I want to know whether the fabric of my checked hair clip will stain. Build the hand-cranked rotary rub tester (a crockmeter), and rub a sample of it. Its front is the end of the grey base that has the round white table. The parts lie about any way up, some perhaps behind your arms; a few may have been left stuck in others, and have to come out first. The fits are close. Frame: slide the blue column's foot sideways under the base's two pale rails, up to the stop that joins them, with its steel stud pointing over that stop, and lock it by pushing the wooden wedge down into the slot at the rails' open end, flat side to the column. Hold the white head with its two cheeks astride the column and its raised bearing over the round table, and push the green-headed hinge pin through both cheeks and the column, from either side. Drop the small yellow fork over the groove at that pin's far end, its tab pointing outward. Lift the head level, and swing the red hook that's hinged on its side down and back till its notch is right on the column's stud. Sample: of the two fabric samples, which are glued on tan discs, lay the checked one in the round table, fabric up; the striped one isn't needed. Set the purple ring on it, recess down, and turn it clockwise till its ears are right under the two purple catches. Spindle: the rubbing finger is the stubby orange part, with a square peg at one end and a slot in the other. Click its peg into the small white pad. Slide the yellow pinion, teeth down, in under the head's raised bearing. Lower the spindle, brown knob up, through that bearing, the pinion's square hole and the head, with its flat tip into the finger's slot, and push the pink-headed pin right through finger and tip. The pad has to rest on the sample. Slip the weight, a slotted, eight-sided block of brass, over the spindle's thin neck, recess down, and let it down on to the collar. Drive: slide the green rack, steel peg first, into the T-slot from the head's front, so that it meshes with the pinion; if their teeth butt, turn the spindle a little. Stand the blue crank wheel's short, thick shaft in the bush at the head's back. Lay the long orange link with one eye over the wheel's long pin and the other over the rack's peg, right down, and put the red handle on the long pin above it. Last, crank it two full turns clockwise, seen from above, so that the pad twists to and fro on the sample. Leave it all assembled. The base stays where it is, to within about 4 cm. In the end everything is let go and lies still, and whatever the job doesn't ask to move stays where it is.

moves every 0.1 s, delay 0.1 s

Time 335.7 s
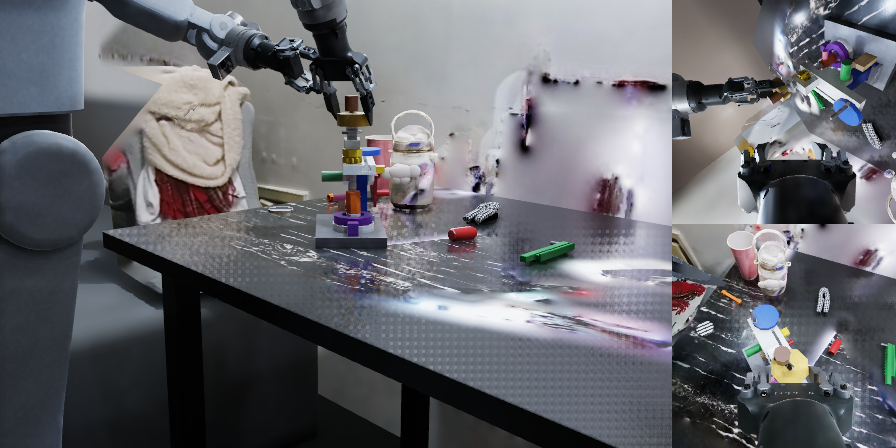C512 R504523560525587543588499452054e512438443 L495504593575524439521579557066e355448624

R498500507e500485512
R500499505
R499500505
R499500506
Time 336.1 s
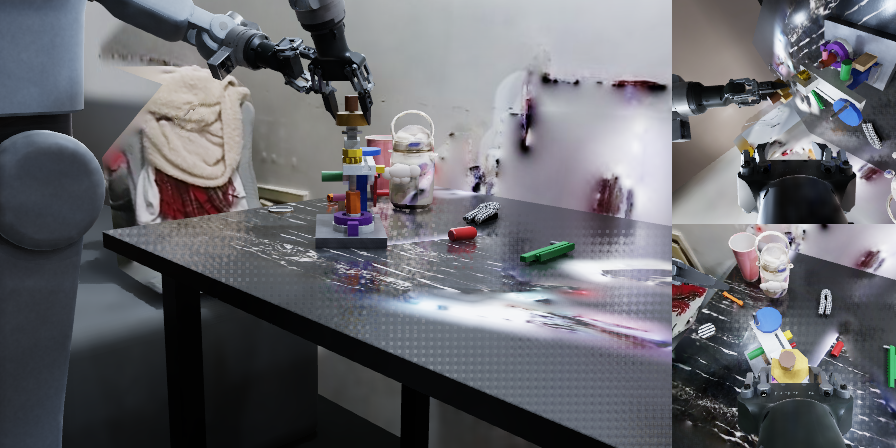C512 R503523562525586544587499452054e512435446 L495504593575524439521579557066e355448624

R499500506e500490510
R500499503e499490507
hold
hold
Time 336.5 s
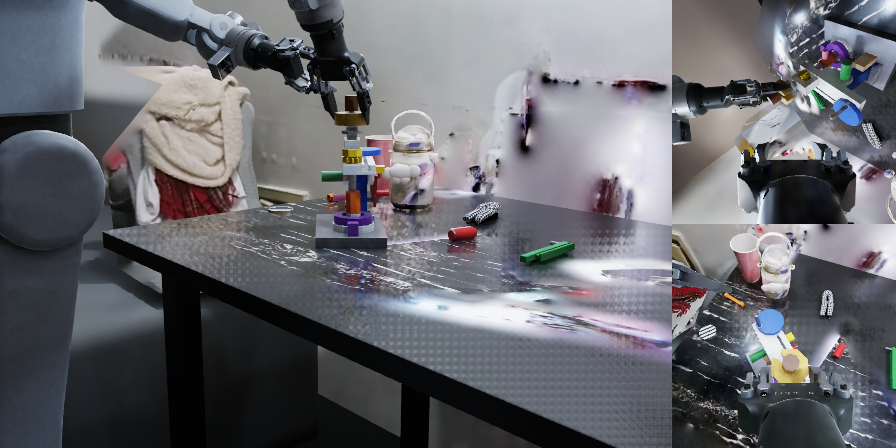C512 R503523564525586543587499452054e512433449 L495504593575524439521579557066e355448624

hold
R500501500
R500503500500500499500
R500504500
R500506499
R500507499e499494504
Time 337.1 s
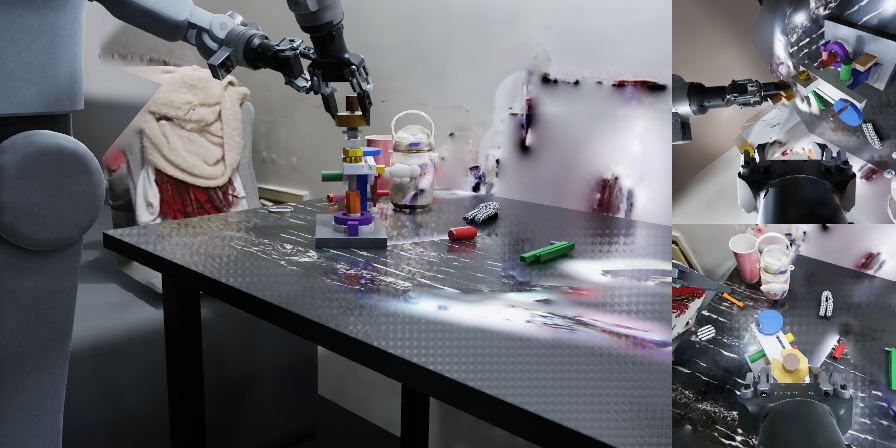C512 R503524564526586544587498451054e512433449 L495504593575524439521579557066e355448624

R499508499e499493504
R501504499
R501502499
hold
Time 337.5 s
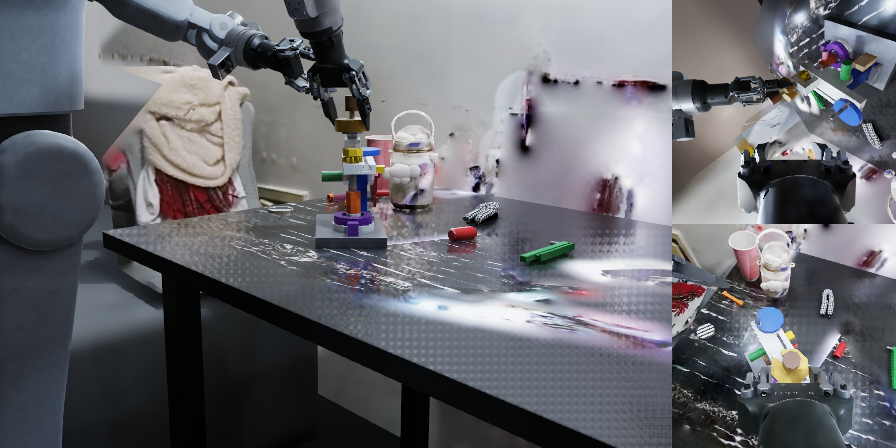C512 R503526564526586544587498452054e512431450 L495504593575524439521579557066e355448624

hold
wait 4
R500501499500501500516
R500501499500500500516
R499501500499500500512
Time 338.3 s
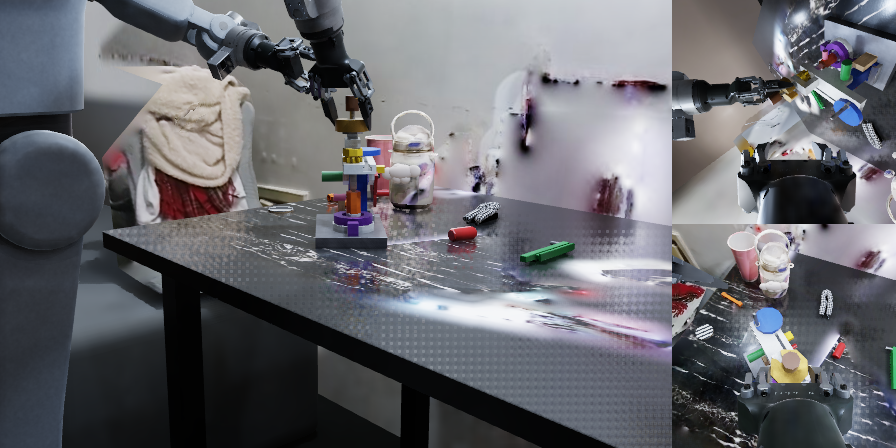C512 R503526564526586544587498451066e512431450 L495504593575524439521579557066e355448624

hold
R498500500
R498500500
R498500500
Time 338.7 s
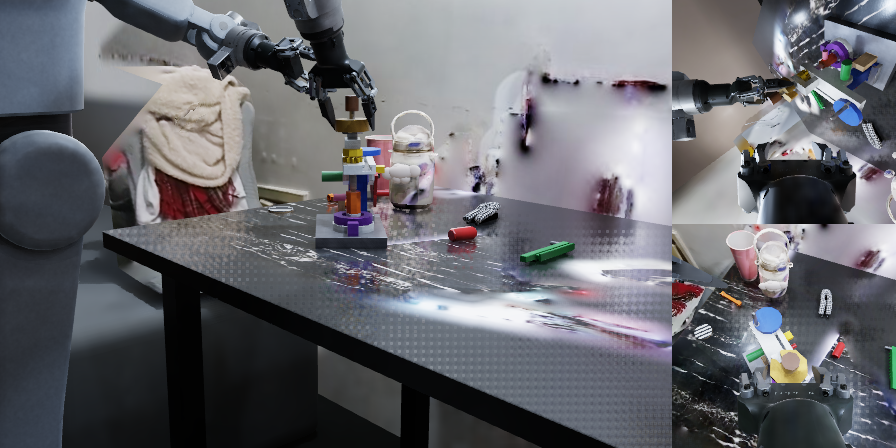C512 R503526564527586543587498451069e512431449 L495504593575524439521579557066e353448624

R494487493 L499504493502493502500
R490474487 L497508485505487505500
R491475491 L494502478503492503500
R504482487504500498500 L495498475503493502500
R516486479506502495500 L496504482505488504500
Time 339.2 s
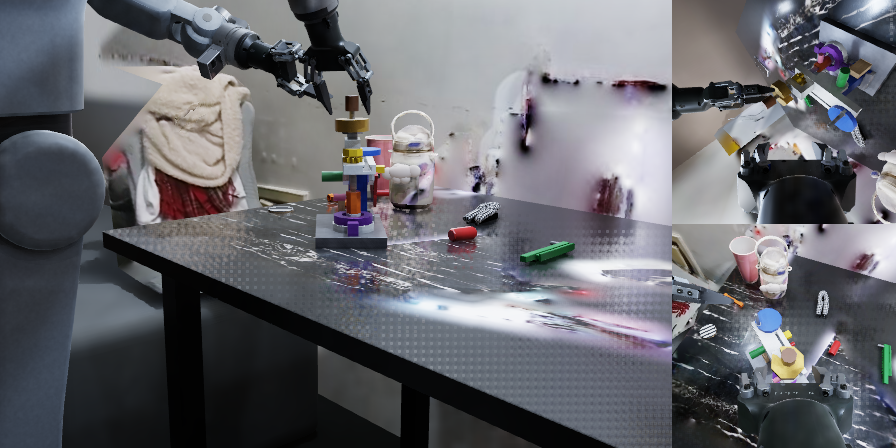C512 R502518559528585545587497451069e511428443 L494508590583533455505576565066e347447623

R516489480505503496500 L495502479503492503500
R515499482506503496495 L496500478503493502500
R523505481508504494495 L496504485504490503500
R524512475507504495490 L495504478503490503500
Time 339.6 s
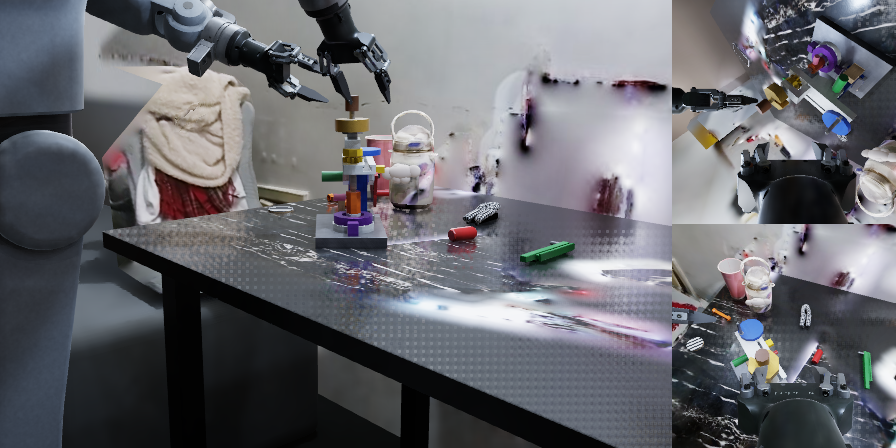C512 R513515552538577552584495445065e509431430 L493509584587539471491572569066e344446623

R523514477507503495490 L494505478504490503500
R523517478507504495490 L494506478504491503500
R522519477506504496490 L495506478504491503500
R521521478506503496490 L495506479504490504500
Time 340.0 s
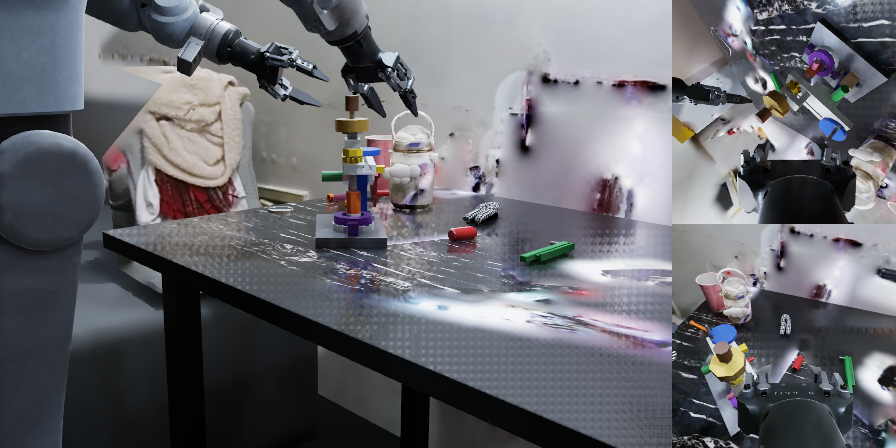C512 R523520543547567558580494441053e506437418 L491512578589544488476566571066e347448623

R523522479506504496490e490519477 L494505479503490503500e520512501
R523525479506504496490e491520481 L495505479503491503500e524515500
R523525480507504496490 L497503486502495502500
R522527480506503496492 L500497492
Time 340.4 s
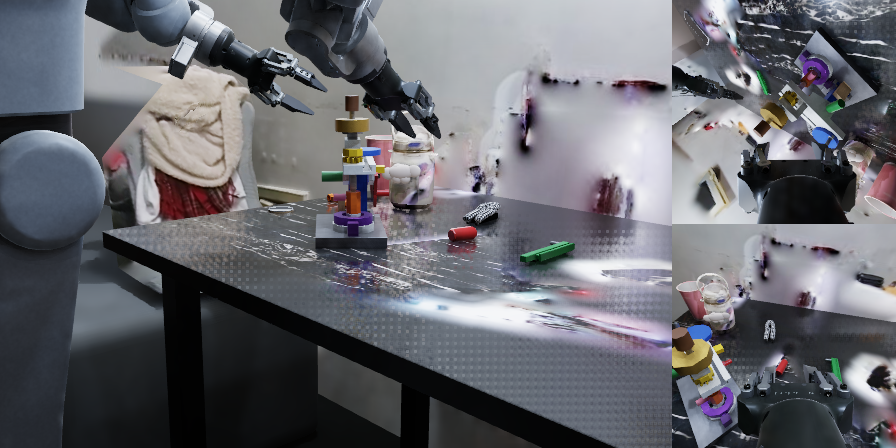C512 R532526537554558562578495437041e502442411 L489514572588548501465562570066e353451623

R522528480505503496495
R522529481505504496500
R521530481505503496500
R520531482505502496500
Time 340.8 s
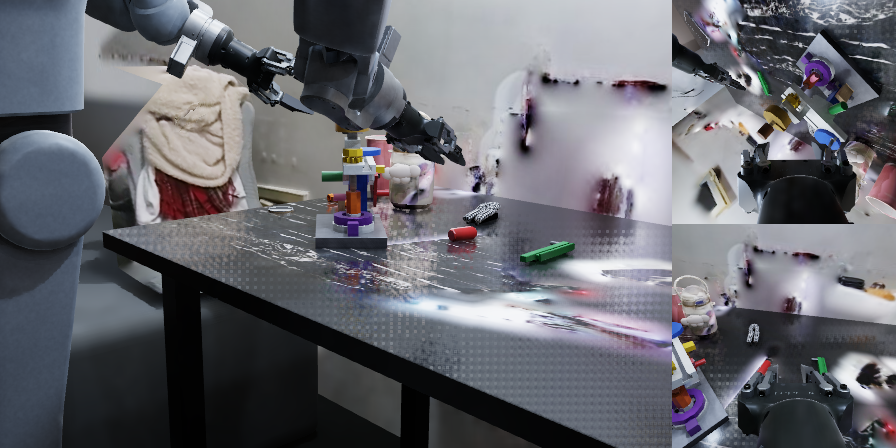C512 R542537530561546565574496433035e501448409 L489514572588548502465562570066e355452623

R520531483505503497500
R519532484505503497500
R519531485505502496500e499524505
R518533484504502496500e497527504 Le497505499
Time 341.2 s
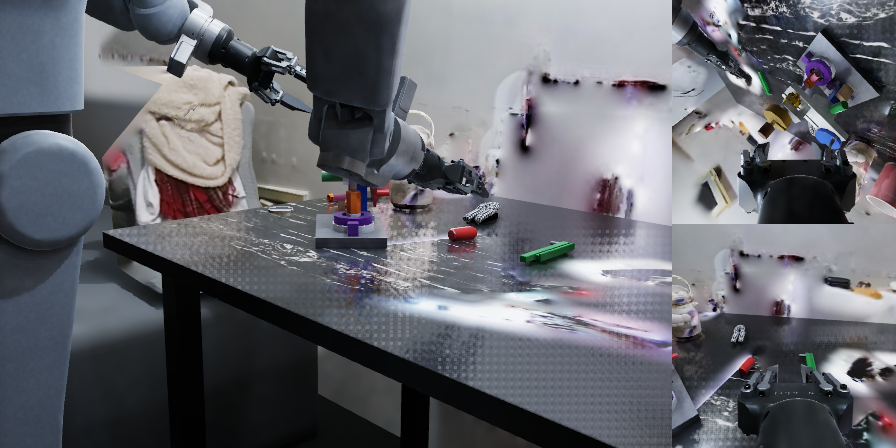C512 R549547524565538567572498431035e501454411 L489514572588548502465562570066e355452623

R518532485504502497500 Le497506499
R516529488504502497500
R512520491502502498500
R510517496501501499500e494519500
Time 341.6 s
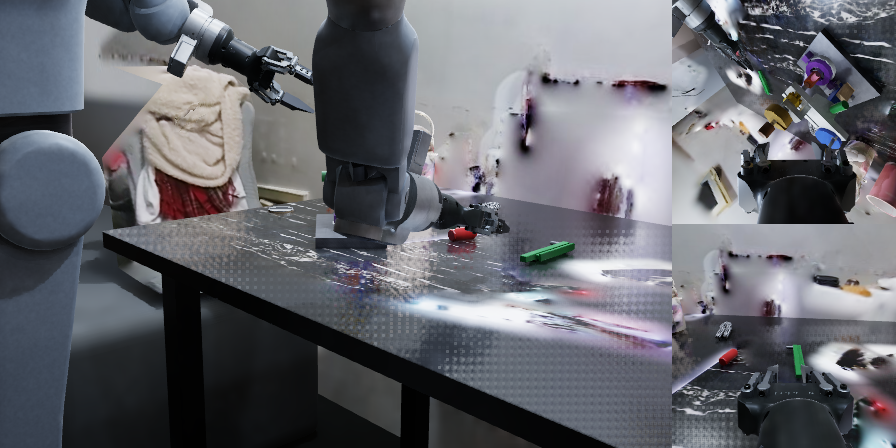C512 R556558519568530567571499429035e501463413 L490514572588548502465562570066e354453623

R510513500502501499500e492521499
R510514499
R507511501501500499500
R507507501
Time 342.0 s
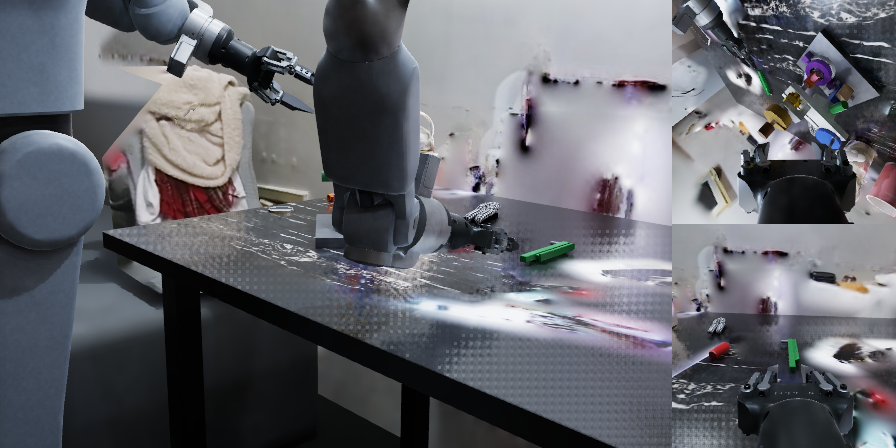C512 R560563518569527567570499429035e499470414 L489514572588548502465562570066e354453623

R505507500501501500500e492514497
R505506500e491516495
R505507499501501500500
R505507499
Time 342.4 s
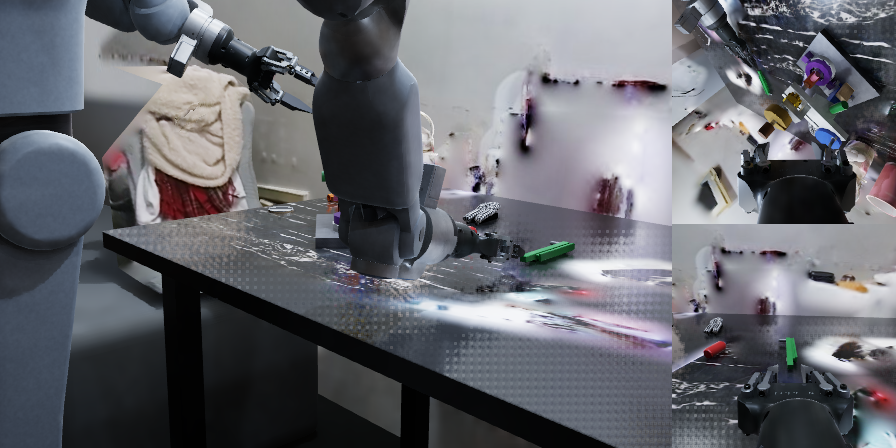C512 R562566518569526567570499428035e497474414 L489514572588548502465562570066e354453623

R503505501501500499500
R502502501e494509497
Re494507496
hold
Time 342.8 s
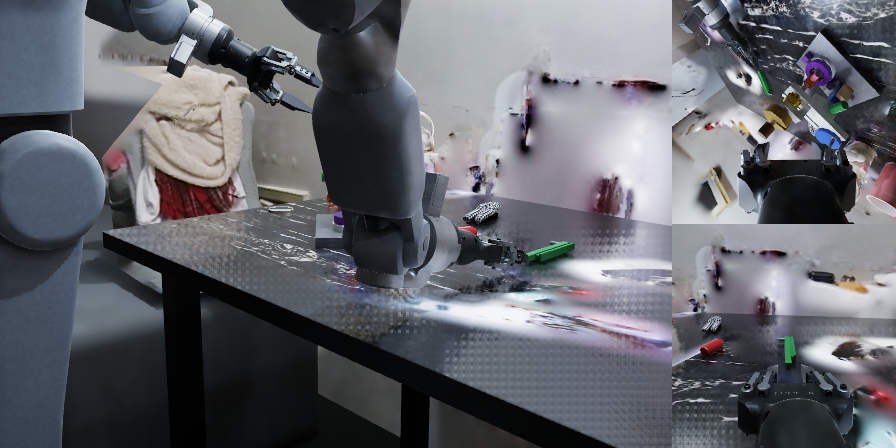C512 R563567519569525568570499429035e496476414 L489514572588548502465562570066e354453623

hold
hold
hold
R505504505
R509506509
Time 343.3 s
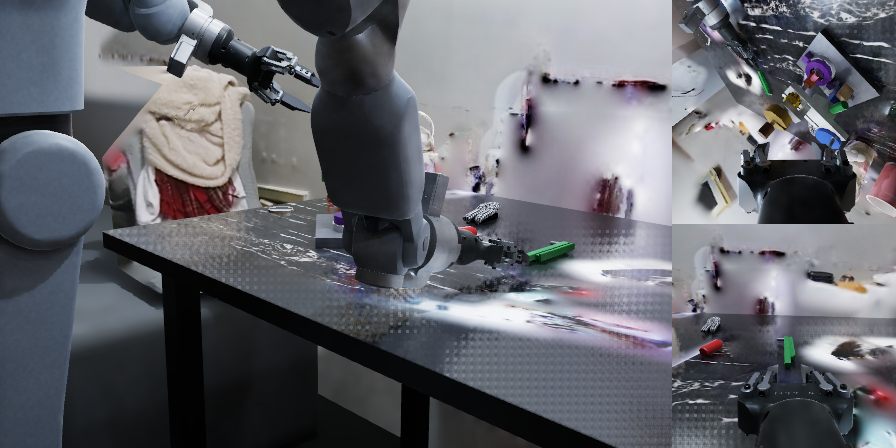C512 R564568519570525567570499428035e495478414 L489514572588548502465562570066e354453623

R509505510500500501500
R508503508e495510501
R509500507e493511500
R507502505
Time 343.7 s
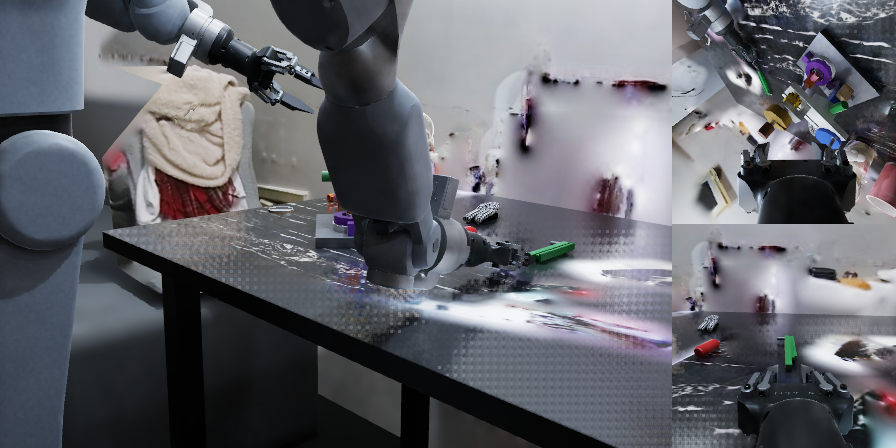C512 R567569522569526567570500428035e495480416 L489514572588548502465562570066e354453623

R505502506
R503501504
R503501504
R505501505e494509500
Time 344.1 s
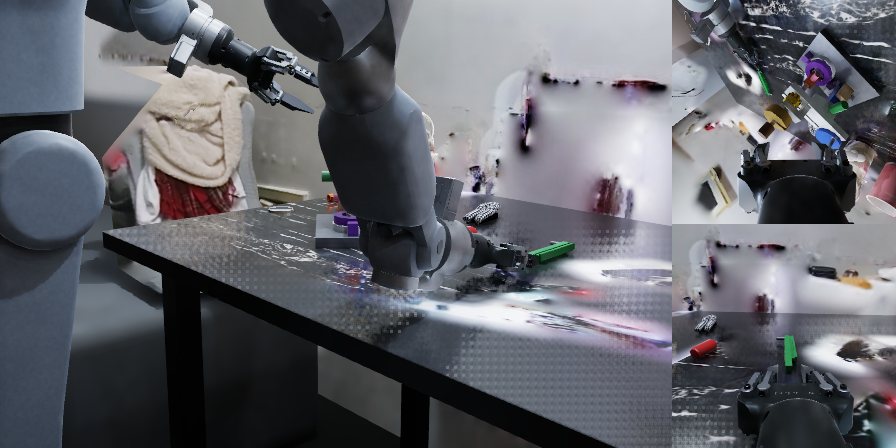C512 R568570523569526567570500428035e494483417 L489514572588548502465562570066e354453623

R505500506e493510500
R503500502501501500465
R500501501500500500465
R499500501500500500476
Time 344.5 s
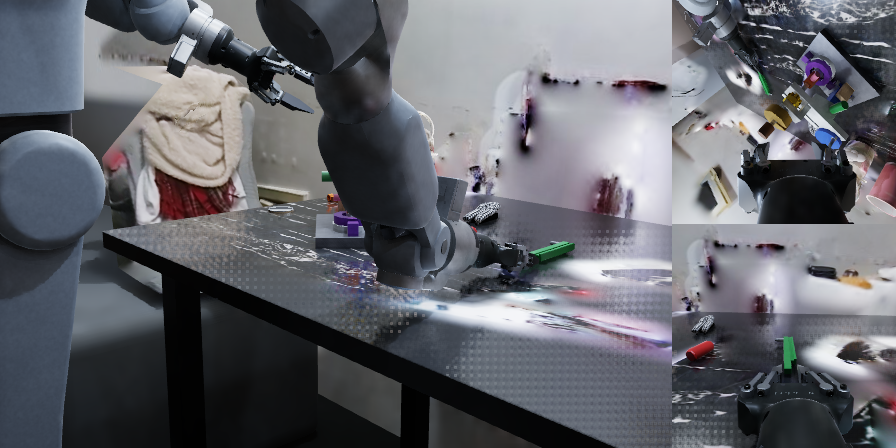C512 R570570524569526567570500428011e493485417 L489514572588548502465562570066e354453623

R500500501500500500490
R500500501500500500490
R499500501500500500490
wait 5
R497484502502499501490
R495469503503498502490
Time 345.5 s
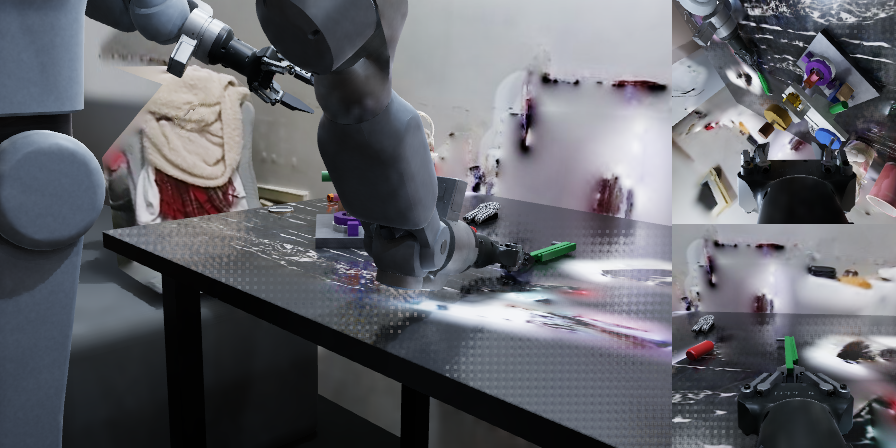C512 R569570525569526567570500428011e492484416 L489514572588548502465562570066e354453623

R490468502508495506490
R482477502512493510490
R478486498513493512490e488497478
R478488497512493512490e487499479
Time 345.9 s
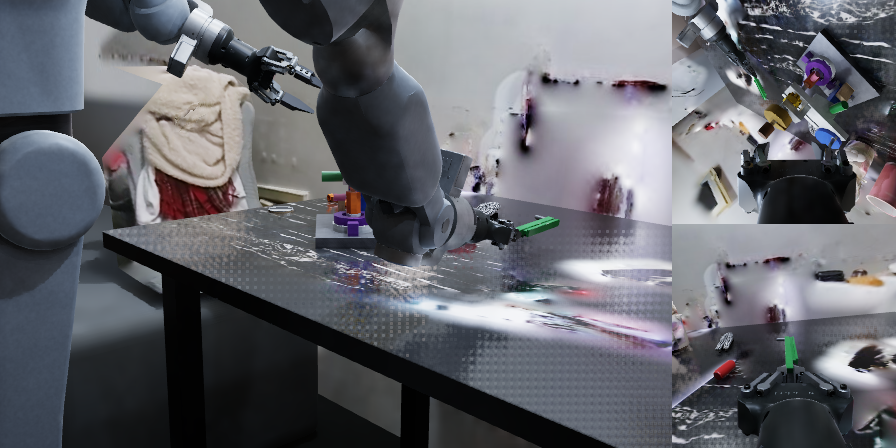C512 R563560526560524576574517435011e492478409 L489514572588548502465562570066e354453623

R480488496511494512490
R480487497511493513490
R478488498511492513490
R479488497510493513490
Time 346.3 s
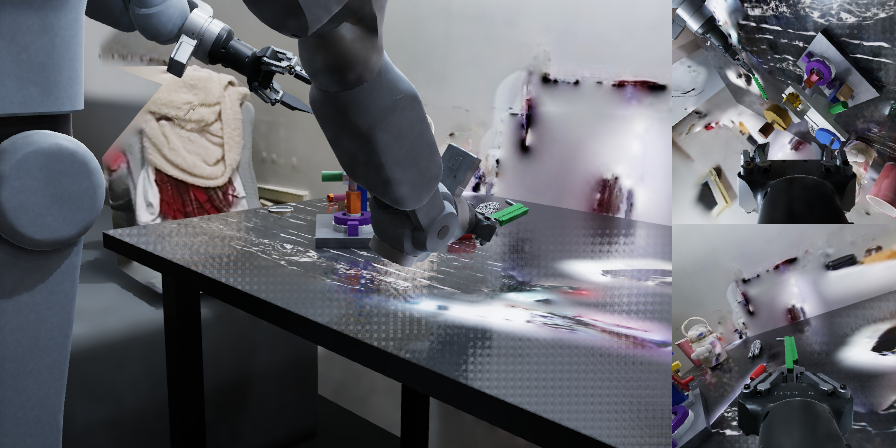C512 R553555526547521586575541449011e488477402 L489514572588548502465562570066e354453623

R479489497509493514490
R479487497509492514490
R479487497508492514490
R480488497507492514490
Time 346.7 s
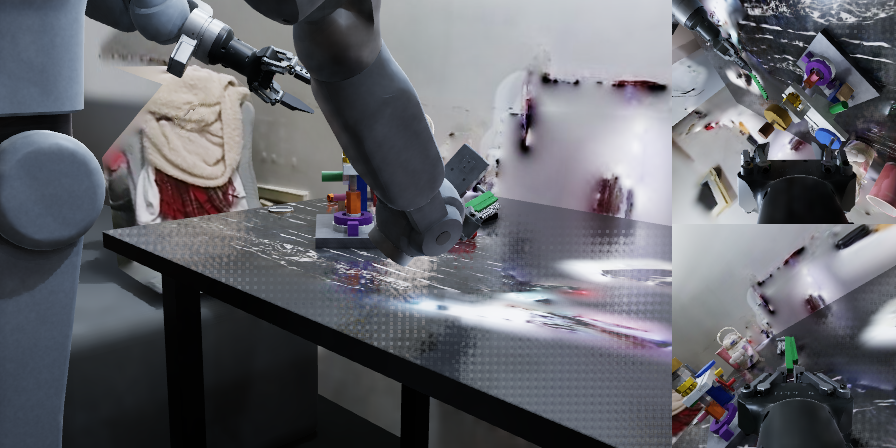C512 R542550525530517594568565466011e486474399 L489514572588548502465562570066e354453623

R479488498507492515490
R480488497507492515490e495499494
R481488497506492515490e496499495
R482488496505492515490
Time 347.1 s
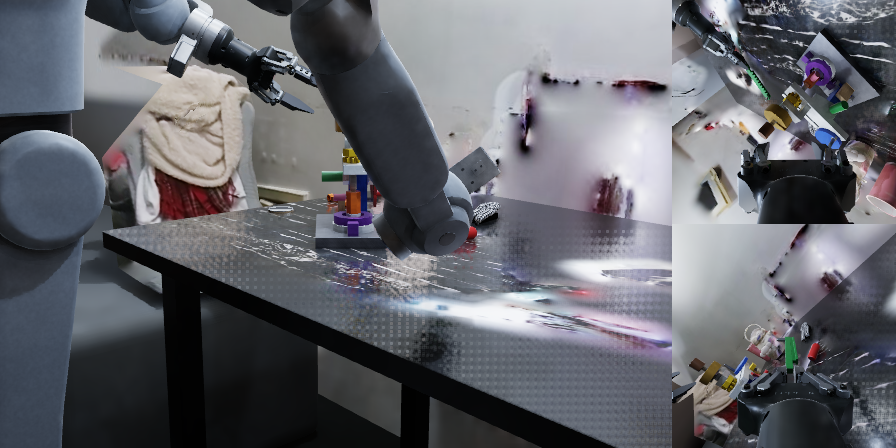C512 R532545525514512598554582482011e486473397 L489514572588548502465562570066e354453623

R481488497504491514490
R481488497504491515490
R481487498504492515490
R481488498503491515490
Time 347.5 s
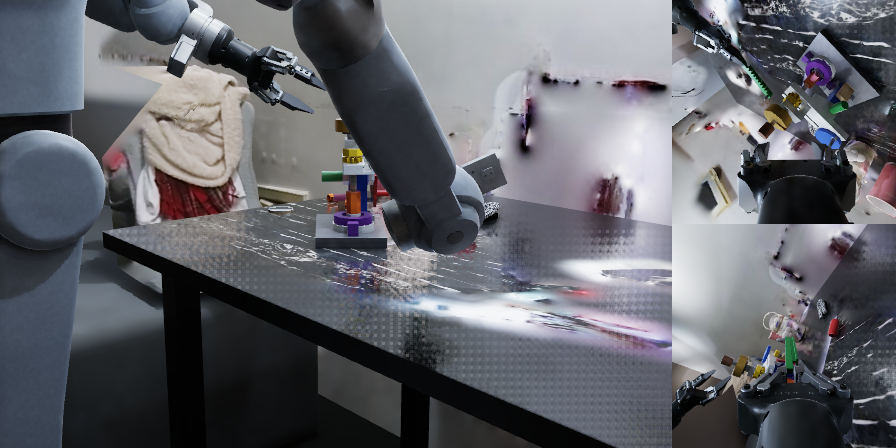C512 R522541524498508600535593493011e486472396 L489514572588548502465562570066e354453623

R480488498502490515490
R482487498502491515490
R483488499501492514490
R486490499501493512490
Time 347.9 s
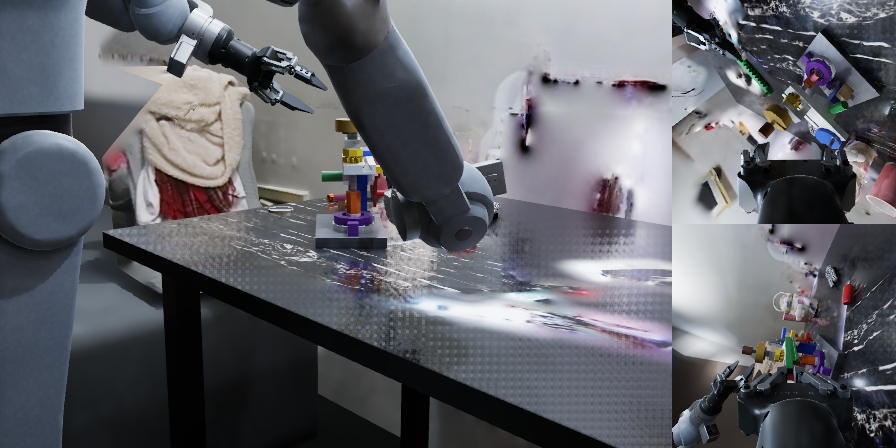C512 R514537523484504599517599499011e486471397 L489514572588548502465562570066e354453623

R489491500501494509490
R495496500500497504490
R498499504500498502490
R497502506500498503490
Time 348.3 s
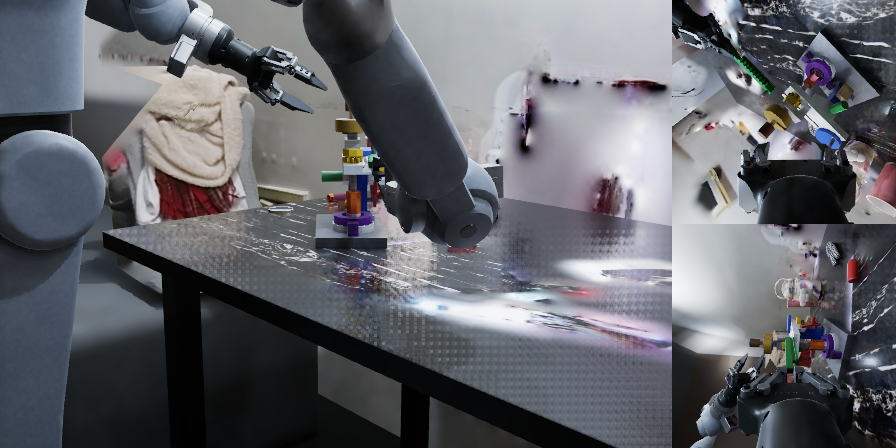C512 R509534523477501597505600500011e487472398 L489514572588548502465562570066e354453623

R498503508
R499503506500499502490
R499502506e507499509
R499502506501499502490e508498510
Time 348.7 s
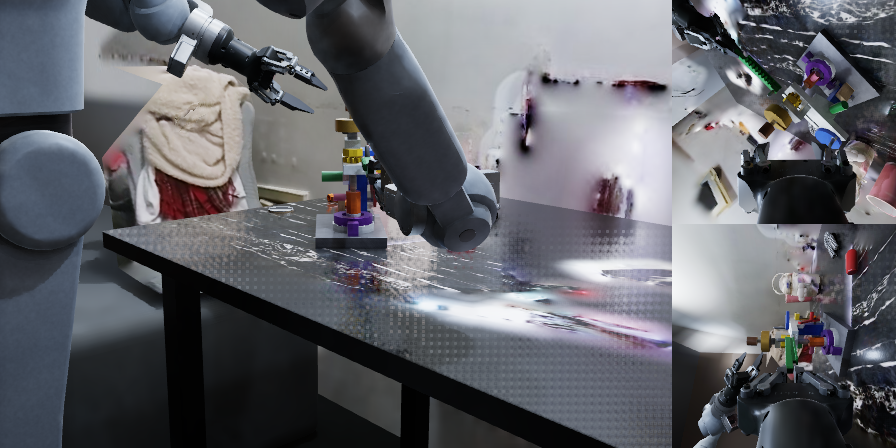C512 R508536526475501597502600500011e488473400 L489514572588548502465562570066e354453623

R499502505
R501501503
R502499501
R502498500
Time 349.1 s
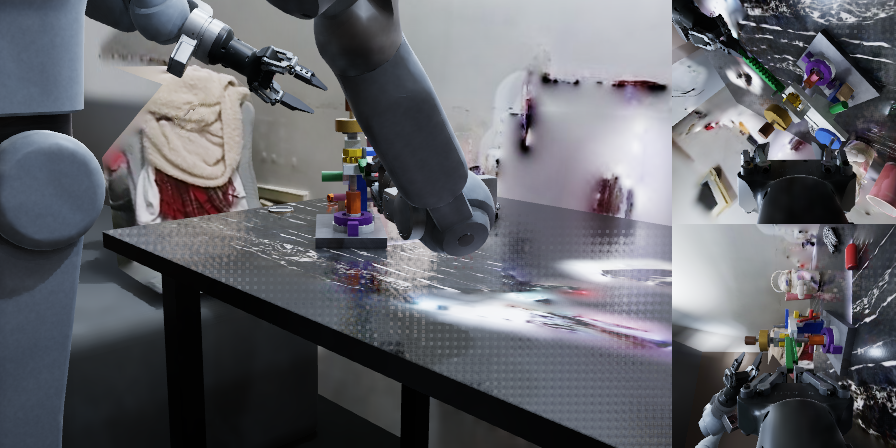C512 R507536527474500596501600501011e490473402 L489514572588548502465562570066e354453623

R502499500
R502499500
R502499500
R502499500
R502499500
R502499500
R502499501
R501499501
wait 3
R501500501499501499490
R501500503498501498490
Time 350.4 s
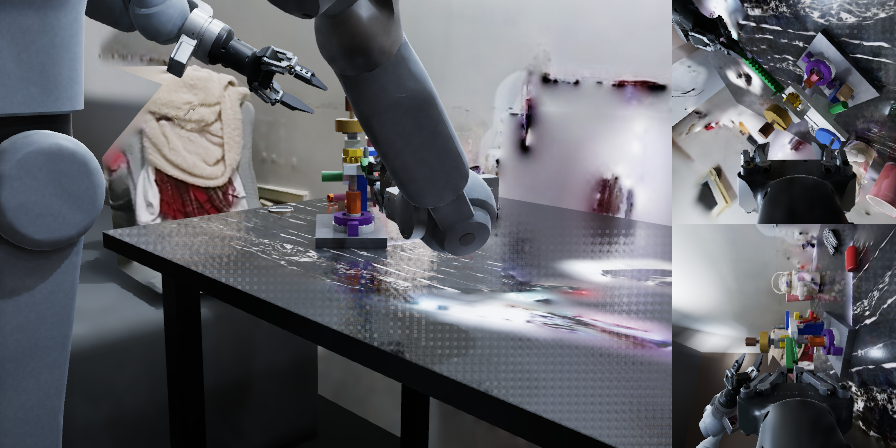C512 R508537527474500597501600500011e490473402 L489514572588548502465562570066e354453623

R501499502
R501498501
hold
hold
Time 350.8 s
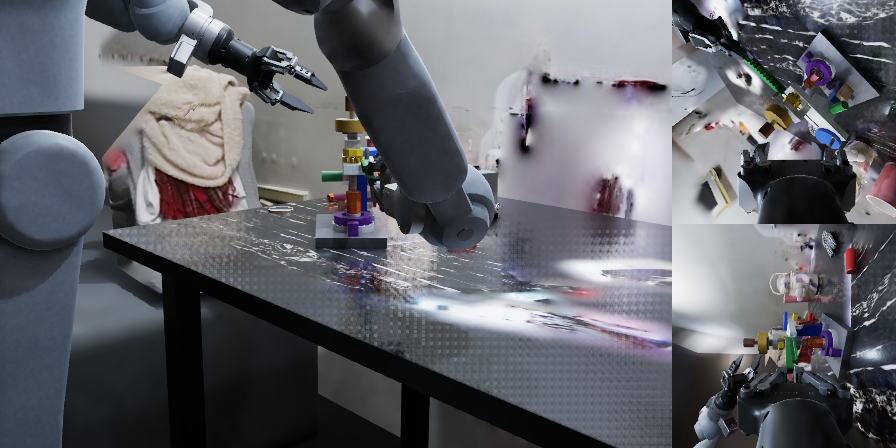C512 R508537528475502597502600499011e490473402 L489514572588548502465562570066e354453623

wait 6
R500499502501501500490
R500499503
R498500504
R497501505
R497501507
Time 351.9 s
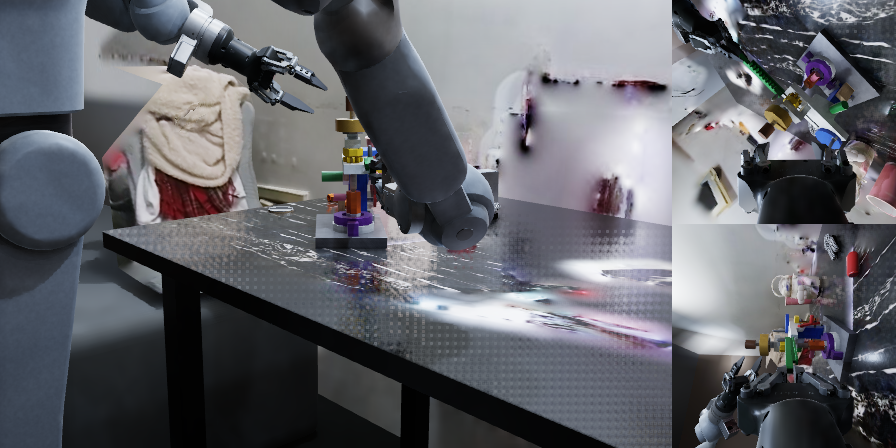C512 R509536528476501597503600500011e490473402 L489514572588548502465562570066e354453623

R497502509e507498508
R500500500
R500500500500500500490
hold
